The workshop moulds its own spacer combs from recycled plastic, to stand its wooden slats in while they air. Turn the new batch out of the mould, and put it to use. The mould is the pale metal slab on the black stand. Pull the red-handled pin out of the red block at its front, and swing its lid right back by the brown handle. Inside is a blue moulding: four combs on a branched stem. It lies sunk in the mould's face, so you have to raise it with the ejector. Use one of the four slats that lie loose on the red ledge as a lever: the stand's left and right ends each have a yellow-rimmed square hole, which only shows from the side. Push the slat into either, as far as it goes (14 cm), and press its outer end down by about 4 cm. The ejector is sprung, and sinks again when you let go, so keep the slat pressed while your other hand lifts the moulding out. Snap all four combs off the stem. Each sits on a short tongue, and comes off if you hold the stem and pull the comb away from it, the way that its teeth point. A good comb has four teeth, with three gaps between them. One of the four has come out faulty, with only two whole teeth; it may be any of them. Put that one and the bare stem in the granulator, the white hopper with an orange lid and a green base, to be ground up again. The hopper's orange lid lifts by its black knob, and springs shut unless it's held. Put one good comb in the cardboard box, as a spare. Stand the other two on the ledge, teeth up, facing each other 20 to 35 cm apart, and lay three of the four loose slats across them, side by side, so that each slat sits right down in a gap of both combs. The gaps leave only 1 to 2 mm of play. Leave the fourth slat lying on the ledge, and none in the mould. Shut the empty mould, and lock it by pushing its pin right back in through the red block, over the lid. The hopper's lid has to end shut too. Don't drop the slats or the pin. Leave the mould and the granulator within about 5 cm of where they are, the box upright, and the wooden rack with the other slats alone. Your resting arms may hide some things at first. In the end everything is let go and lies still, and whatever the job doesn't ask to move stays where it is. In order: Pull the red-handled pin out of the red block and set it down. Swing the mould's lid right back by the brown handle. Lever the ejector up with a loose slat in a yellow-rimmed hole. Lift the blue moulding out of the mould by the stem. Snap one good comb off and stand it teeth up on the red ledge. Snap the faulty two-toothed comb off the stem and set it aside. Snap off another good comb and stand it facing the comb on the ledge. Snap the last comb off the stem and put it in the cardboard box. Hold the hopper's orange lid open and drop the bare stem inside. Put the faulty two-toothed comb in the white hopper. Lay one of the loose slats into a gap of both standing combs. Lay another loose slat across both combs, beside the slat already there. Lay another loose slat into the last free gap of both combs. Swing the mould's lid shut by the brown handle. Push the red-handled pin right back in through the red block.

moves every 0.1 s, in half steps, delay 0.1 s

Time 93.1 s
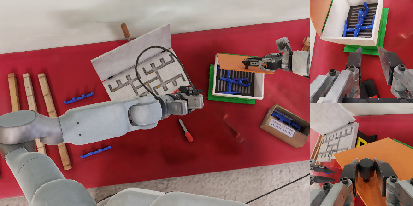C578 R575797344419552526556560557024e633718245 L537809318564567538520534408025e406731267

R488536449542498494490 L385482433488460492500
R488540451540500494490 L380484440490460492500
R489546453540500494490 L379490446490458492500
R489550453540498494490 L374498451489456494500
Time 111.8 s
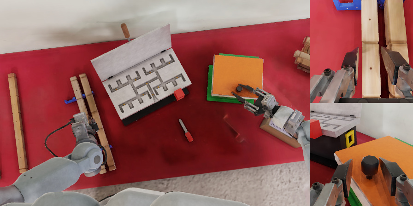C578 R572818328423525558559495581039e626741217 L431848305480581554594501534031e389729223

L441464499500504500500
L408482500500506500500
L371492495498506502505
L356496496498508502505
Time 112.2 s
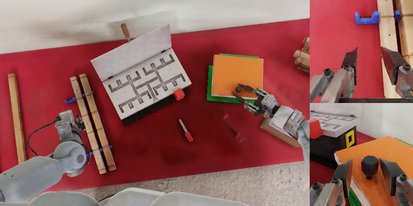C578 R572818328423525558559495581039e626741217 L418842306483582555595499531032e382717224

L347496498499508504506e471420506
L344496496499506504500e478432504
L346496494498504502500
L346494496499506504500
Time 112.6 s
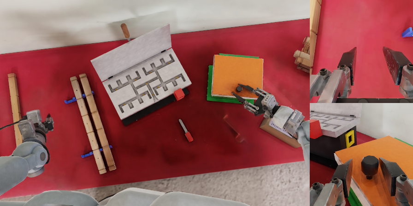C578 R572818328423525558559495581039e626741217 L391841306487582556597498525037e376701226

L369496497499506504500
L387498498
L424498497498502502500
L448498496498502502505
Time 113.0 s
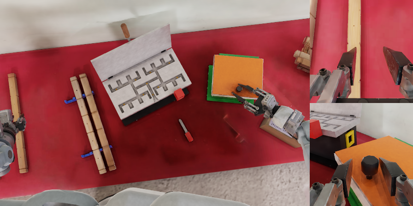C578 R572818328423525558559495581039e626741217 L368840306488582556598499521038e375695229

L477500496500500502505
L489500496
hold
hold
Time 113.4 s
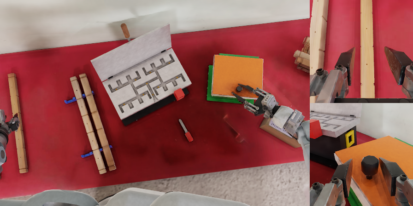C578 R572818328423525558559495581039e626741217 L363840306488581557598500521042e375695229

hold
hold
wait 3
L498518502
L499538506
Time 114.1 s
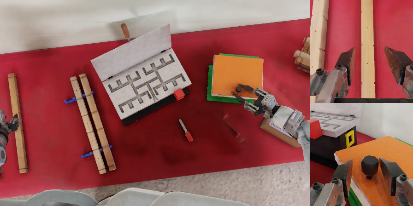C578 R572818328423525558559495581039e626741217 L363842306488582556598500521042e375698228

L496556511
L493566514
L490554512
L490538510
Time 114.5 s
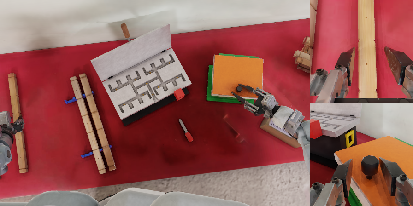C578 R572818328423525558559495581039e626741217 L363852307488582556598500521042e378709224

L489516508500500500460
L496506503498500500460
L496500503498500500470
L498500502500500500477
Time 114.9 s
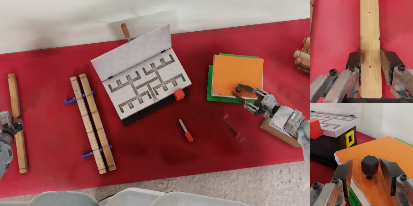C578 R572818328423525558559495581039e626740217 L362856308488582556598500521024e380714224

L500500502500500500477
L500500500500500500477
L500500500
L500500502
L500500502
L500500500
R511488492 L500484500
R521476484 L500468502
R536460475 L505448503
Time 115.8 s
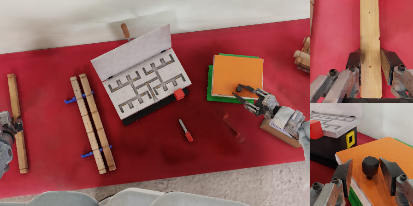C578 R574817327423525558559494581039e627739215 L362854307488582556598500522024e380712224

R539448468 L515438503
R511450482498498500500e521478463 L548458497500500500490
R479456496496496501500e509490476 L578478493500498498490
R433448521492494502500 L617496485499496496490
